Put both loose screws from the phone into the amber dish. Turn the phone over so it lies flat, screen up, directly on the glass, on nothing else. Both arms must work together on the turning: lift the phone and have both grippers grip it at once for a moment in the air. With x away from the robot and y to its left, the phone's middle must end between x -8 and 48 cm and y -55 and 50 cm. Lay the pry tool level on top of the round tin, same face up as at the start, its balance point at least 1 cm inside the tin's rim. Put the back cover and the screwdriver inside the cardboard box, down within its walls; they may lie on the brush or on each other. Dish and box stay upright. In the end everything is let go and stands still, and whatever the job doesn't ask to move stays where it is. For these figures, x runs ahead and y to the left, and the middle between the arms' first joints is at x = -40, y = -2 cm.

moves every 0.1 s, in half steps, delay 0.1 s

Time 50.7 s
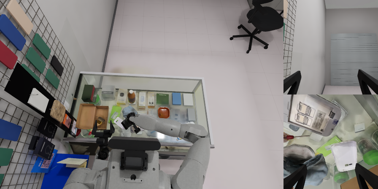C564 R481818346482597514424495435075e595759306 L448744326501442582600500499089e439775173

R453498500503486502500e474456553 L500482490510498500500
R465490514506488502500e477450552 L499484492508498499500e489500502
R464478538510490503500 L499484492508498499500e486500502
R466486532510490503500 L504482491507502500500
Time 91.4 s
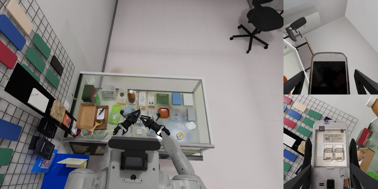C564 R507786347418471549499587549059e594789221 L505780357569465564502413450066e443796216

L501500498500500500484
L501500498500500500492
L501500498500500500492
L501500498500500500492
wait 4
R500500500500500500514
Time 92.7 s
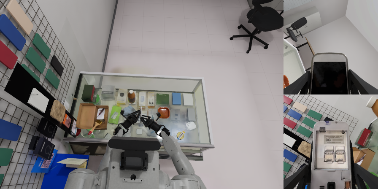C564 R507785347418471549499587549071e594789221 L506780357569465564502413451059e444796216

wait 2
R525504483
R550508469
R563514462
R541516471
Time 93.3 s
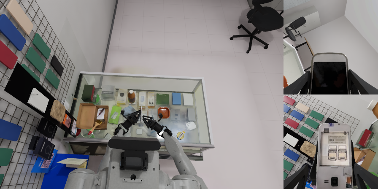C564 R514785344418470549498586550071e598787218 L507780356569465563502413451059e444796216

R529506477
R525490479
R526486482
R525496483
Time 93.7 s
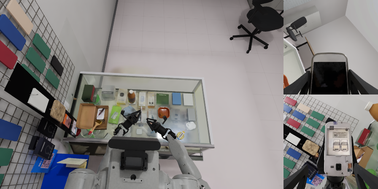C564 R519784341418470549498587550071e603783214 L507780356569465564502413451059e444796216

R518498486
R515500486
R513496489
R513496489e502494487
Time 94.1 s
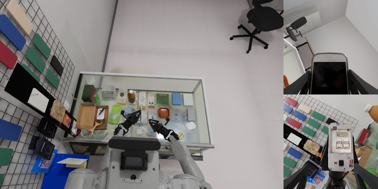C564 R522783339418470549499587550071e606781212 L507780356569465564502413451059e444796216

R513496489e501494486
R510498490
R503502492
R501502496
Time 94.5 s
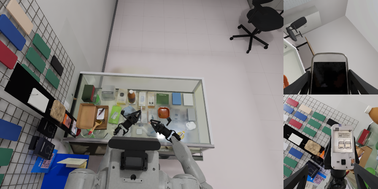C564 R525782337418470549499587550071e606780210 L506780356569465564502413451059e444796216

hold
R500502497
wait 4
L501504498499500504490e498500499
L508518493497502515490e498498493
L514538488493504530490e498496486
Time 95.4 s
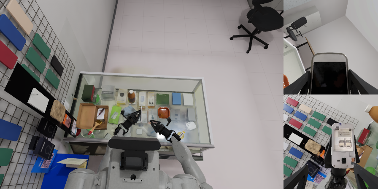C564 R525782337418471549499587550071e606780210 L507781356570467564504413451059e444796216

L515556479491504543490e499494477
L507574473488502553490e498492469
L494588468486498564490e497490463
L474598468484494573490e497488460
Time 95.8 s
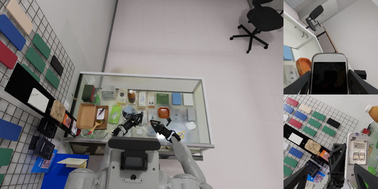C564 R525782337418471549499587550071e606780210 L508797352576502564537417458059e443794211

L449598468483492577490e497488460
L425592470485488578490e497488460
L401580472487484579490e497486460
L388562470489482576490e498486462
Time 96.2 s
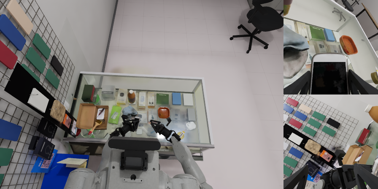C564 R525782337418471549499587550071e606780210 L496814348560544567576443469059e443793204

L381542470490482572490e497486463
L384524472493482564490e498488469
L399510476495484554490e497490473
L423500481496486539490e498492479
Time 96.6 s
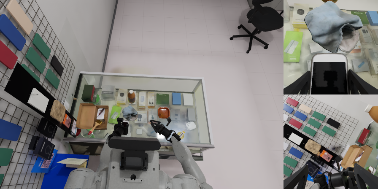C564 R525782337418471549499587550071e606780210 L473823343523569569597485483059e442790198

L453498486498492523490e499494487
L482496494500496510490e499498494
L494498498
hold
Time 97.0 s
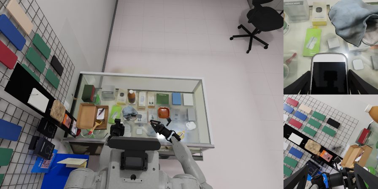C564 R525782337418471549499587550071e606780210 L464823341509572569599500488059e442789196

hold
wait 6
L500516500
L500528500
L500534500
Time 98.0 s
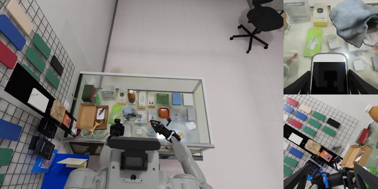C564 R525782337418471549499587550071e606780210 L464823341508571570599500489059e442789196

L500534497
L501524498
L500520500e485500504
L500512500e485502504
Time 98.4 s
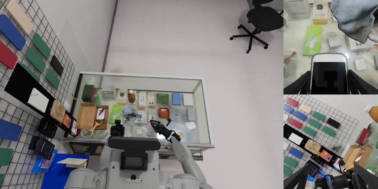C564 R525782337418471549499587550071e606780210 L464829341508572569599499489059e442789196

L497512500
L499516502
L499512502
L500512500
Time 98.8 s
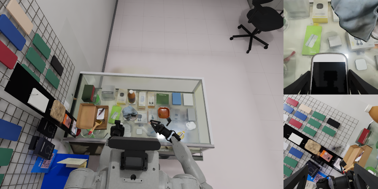C564 R525782337418471549499587550071e606780210 L463831340508572569599499489059e440789196

L502510501
L502508501
L500506500
L500504500
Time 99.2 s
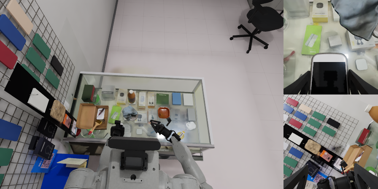C564 R525782337418471549499587550071e606780210 L463832340508572569599499489059e440789196

L500504500
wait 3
L500502500498502499516
L500502500498502499516
L500502500499500502512
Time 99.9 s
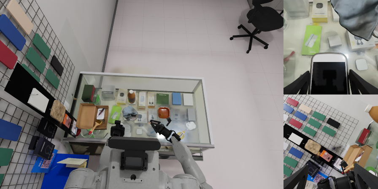C564 R525782337418471549499587550071e606780210 L463833340508572569599500488071e440789196

hold
hold
hold
hold
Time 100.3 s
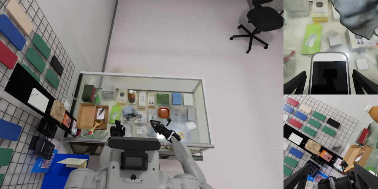C564 R525782337418471549499587550071e606780210 L463833340508572569599500489072e440789195

L500454497507500498500
L499408492514500498500
L500380483527500497500
L499386474534500498500
L496440475520500500500
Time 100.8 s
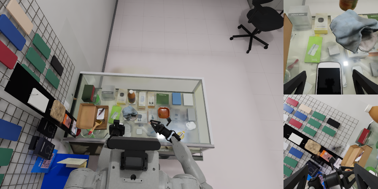C564 R525782337418471549499587550071e606780210 L464814340509562578599499489072e439787192

L497488483
L498504496
hold
hold
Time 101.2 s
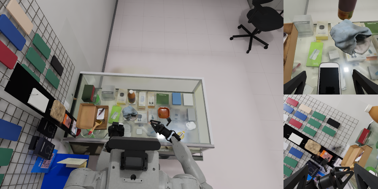C564 R525782337418471549499587550071e608779209 L463810337509558581599500489072e437784186

hold
R525514493502498484460
R548528485505496469460
R566536484505494459472
R567536482504494461492
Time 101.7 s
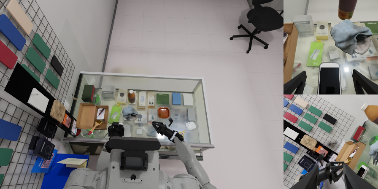C564 R532786335413483547511585552028e615774209 L463810337509558581599500489072e437784186

R561538480504494461500
R558538478504494461500
R560538479504494461500
R563536482506494462500e549444494
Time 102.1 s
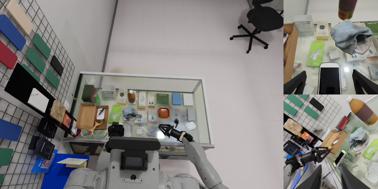C564 R544793331410505543530577555029e627763209 L463810337509558581599500489073e437784186

R561536480506494462500e544446495
R560536479504494464500
R558536478503494462500
R561538478504494461500
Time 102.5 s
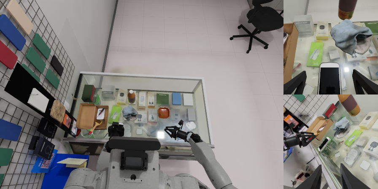C564 R556800328412527539547565559029e636752208 L463810337509558581599500489073e437784186

R563534482506494462500
R561536478506494462500
R561538478503494462500
R559536476503494462500
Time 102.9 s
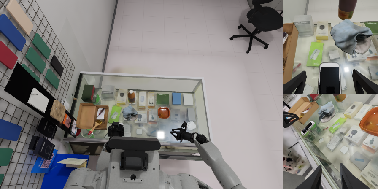C564 R567805325420545538559550563029e643741208 L463810337509558581599500489073e437784186

R561536478503492462500e514462491
R559536476504492464500e507472483
R558538478504496464500
R556540474504496464500
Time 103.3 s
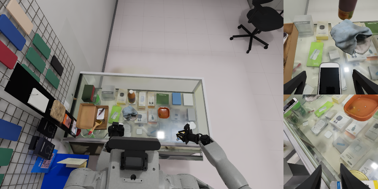C564 R580811323433564537567530568029e646734207 L463810337509558581599500489073e437784186

R554540473502494467500e495496476
R549536481502494470500e486512472
R537528490504498478500
R529524491502500484500
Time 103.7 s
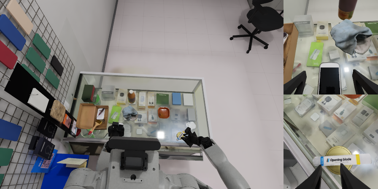C564 R590819318449577537569512571029e645732203 L463810337509558581599500489073e437784186

R524522491502500487500e483522480
R521518495501498488500e478530476
R515516496502500494500
R513512499502500494500
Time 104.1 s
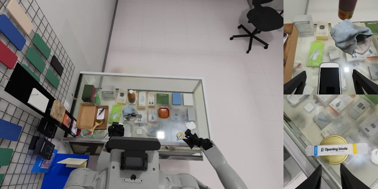C564 R594823316454581537569506572029e643735200 L463810337509558581599500489073e437784186

R514510501501500491500e485520487
R513510499501500491500e480526483
R509510501
R507508500502500497500
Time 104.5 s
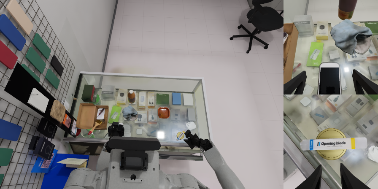C564 R596825316458583537569502572029e641738198 L463810337509558581599500489073e437784186

R508504503
R505500504e490514493
Re490514493
hold
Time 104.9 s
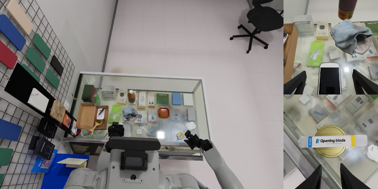C564 R597826315459584537568501573029e640738197 L463810337509558581599500489073e437784186

hold
hold
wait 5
R495516504
R492528507
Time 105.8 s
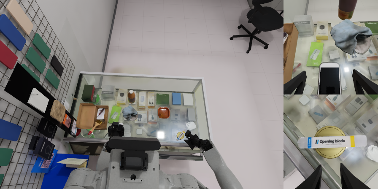C564 R597827316459583537568501573029e639740197 L463810337509558581599500489073e437784186

R492526507
R493510512e486528502
R491502516e484528501
R489500512
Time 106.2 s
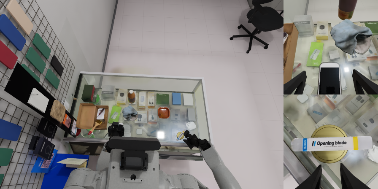C564 R596830318460583538569500573029e638743199 L463810337509558581599500489073e437784186

R488500506
R490500507
R491500509
R490500510
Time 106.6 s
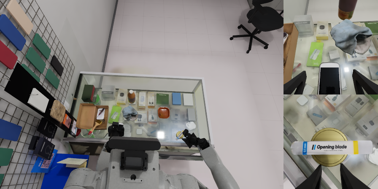C564 R594830319460583538569500573029e637746199 L463810337509558581599500489073e437784186

R489500509e490518503
R490500507e490516503
R492500504
R496502499
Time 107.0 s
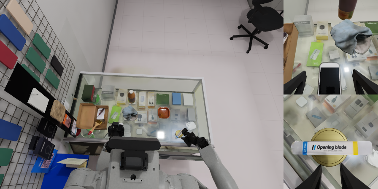C564 R593830321460583538569500573029e636748200 L463810337509558581599500489073e437784186

hold
R497502498
hold
R507478490
R517456483
R521426478
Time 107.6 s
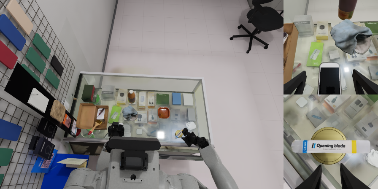C564 R595826321461583539569499572029e636746198 L463810337509558581599500489073e437784186

R510410473
R500442480e491490469
R493486485e486510482
R491508491
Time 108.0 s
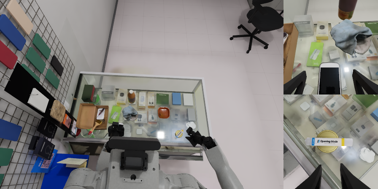C564 R596813318459583538568500573029e637741194 L463810337509558581599500489073e437784186

hold
hold
hold
hold
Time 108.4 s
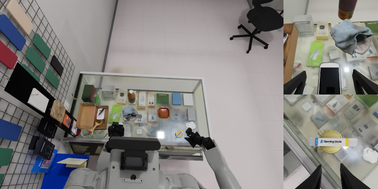C564 R595814317459583538568500573029e636743193 L463810337509558581599500489073e437784186

hold
hold
hold
hold
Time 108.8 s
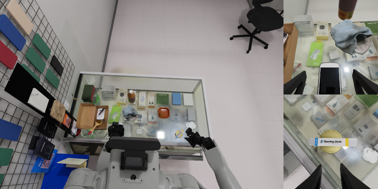C564 R595814317459583538568500573029e636743193 L463810337509558581599500489073e437784186

hold
hold
hold
hold
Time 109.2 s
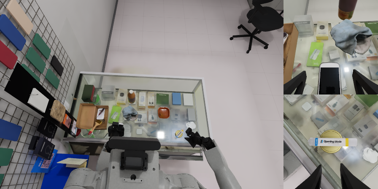C564 R595814317459583538568500573029e636743193 L463810337509558581599500489073e437784186

hold
hold
hold
hold
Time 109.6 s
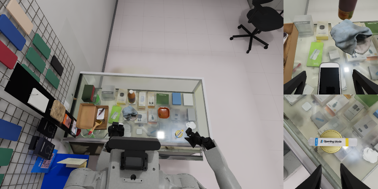C564 R595814317459583538568500573029e636743193 L463810337509558581599500489073e437784186

done
